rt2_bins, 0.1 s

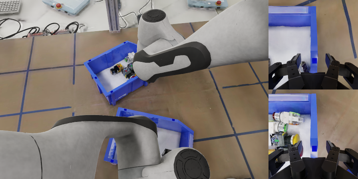R 533 -119 107, 0 0 -100, -89 -45 0, 55. L 130 -104 114, 0 0 -100, -94 35 0, 55. Camera 130 5 777, 45 -8 -89, -15 -99 2

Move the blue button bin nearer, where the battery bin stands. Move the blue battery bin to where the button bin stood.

0 128 128 128 128 128 128 103 128 128 128 128 128 128 103
